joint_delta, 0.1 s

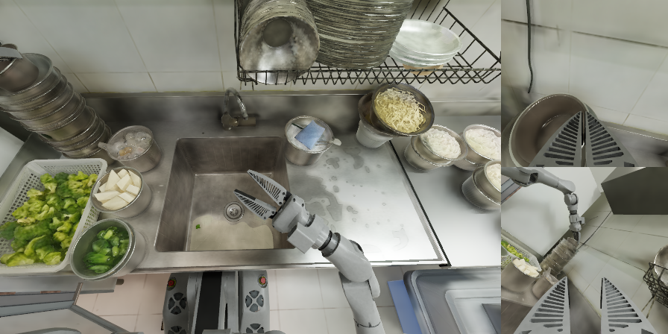R joints -97 -48 65 -142 57 10 40, 364 -166 279, 55 80 24, 54 -55 64, 57. L joints -115 31 154 -42 -153 66 14, 663 434 453, 86 10 -49, 19 -97 12, 3. Camera 133 -171 755, 51 -2 -86, -2 -100 1

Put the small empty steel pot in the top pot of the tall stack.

R533477453525448558488494 L507508495498492502509497
